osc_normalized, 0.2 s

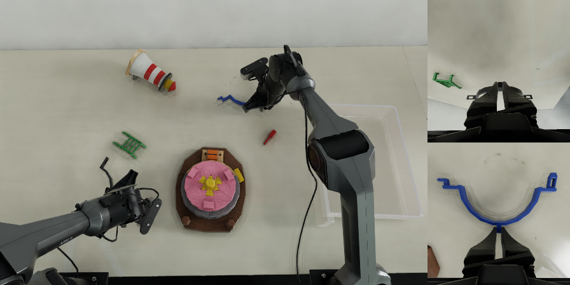R 496 -161 30, 12 7 -99, 52 -86 0, 8. L 208 237 55, 25 41 -88, -90 44 -5, 8. Camera 9 -10 834, 42 -1 -91, -1 -100 0

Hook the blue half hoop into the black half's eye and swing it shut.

[-0.113, -0.016, 0.110, -0.015, 0.004, 0.200, 1.00, -0.013, -0.085, 0.107, -0.030, 0.002, -0.217, 1.00]
